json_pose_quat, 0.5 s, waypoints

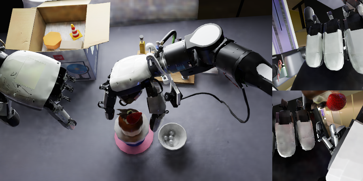R 389 54 103, -83 24 -50, -29 -96 2, 84, tips 35 128 70, 40 16 77, 22 73 5, 37 71 -9, 48 71 -25. L 347 214 204, -71 6 -71, -7 -100 -1, 88, tips 39 -131 73, 40 -16 78, 22 -72 11, 34 -72 -3, 47 -70 -18. Camera 136 -7 712, 47 7 -88, 1 -100 -8
{"right": {"position": [0.389, 0.054, 0.103], "rotation": [0.065, -0.856, 0.133, 0.496], "gripper": 0.084, "thumb": [0.035, 0.128, 0.070], "index": [0.040, 0.016, 0.077], "middle": [0.022, 0.073, 0.005], "ring": [0.037, 0.071, -0.009], "little": [0.048, 0.071, -0.025]}, "left": {"position": [0.347, 0.214, 0.204], "rotation": [0.018, -0.923, 0.028, 0.383], "gripper": 0.088, "thumb": [0.039, -0.131, 0.073], "index": [0.040, -0.016, 0.078], "middle": [0.022, -0.072, 0.011], "ring": [0.034, -0.072, -0.003], "little": [0.047, -0.070, -0.018]}}

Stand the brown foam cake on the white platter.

{"right": {"position": [0.388, 0.004, 0.188], "rotation": [0.074, -0.858, 0.135, 0.491], "gripper": 0.088, "index": [0.040, 0.017, 0.077]}, "left": {"position": [0.347, 0.214, 0.203], "rotation": [0.015, -0.924, 0.028, 0.381], "gripper": 0.093, "thumb": [0.039, -0.130, 0.073], "index": [0.040, -0.017, 0.078]}}
